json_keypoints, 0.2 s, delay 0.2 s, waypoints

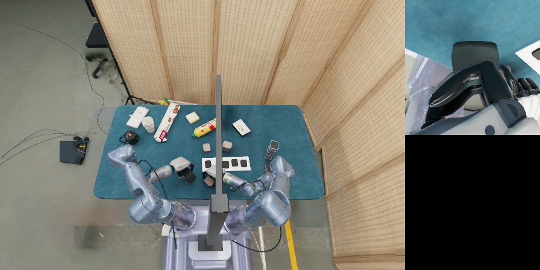R 265 1 17, -49 44 -75, 67 74 0, 63, tips -26 90 119, -39 142 132, -35 80 77, -48 80 63, -63 77 56. L 285 133 80, -40 -42 -81, 73 -69 0, 46, tips 14 95 112, 33 135 133, 34 76 83, 44 79 65, 61 78 58. Camera -173 17 1266, 52 3 -85, 4 -100 -1
{"right": {"points": [323.7, -52.1, 107.2, 237.6, -30.1, 16.5, 293.2, 31.7, 16.9], "thumb": [-25.6, 89.6, 118.6], "index": [-39.4, 141.8, 131.7], "middle": [-35.1, 80.0, 77.0], "ring": [-47.6, 80.2, 63.0], "little": [-63.3, 76.5, 56.3]}, "left": {"points": [333.6, 183.1, 177.5, 309.2, 109.7, 79.9, 261.1, 155.4, 80.2], "thumb": [14.1, 94.7, 112.4], "index": [32.9, 134.8, 133.1], "middle": [34.2, 76.1, 82.8], "ring": [43.9, 79.2, 65.3], "little": [60.8, 77.7, 58.3]}}

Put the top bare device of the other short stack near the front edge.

{"right": {"points": [323.6, -52.9, 111.7, 233.4, -35.4, 21.0, 297.0, 35.3, 21.3], "thumb": [-26.1, 88.1, 119.9], "index": [-39.4, 143.0, 131.7]}, "left": {"points": [334.6, 182.4, 177.8, 303.1, 115.2, 80.4, 267.9, 149.4, 80.6], "thumb": [14.4, 93.7, 113.6], "index": [32.9, 134.1, 133.0]}}
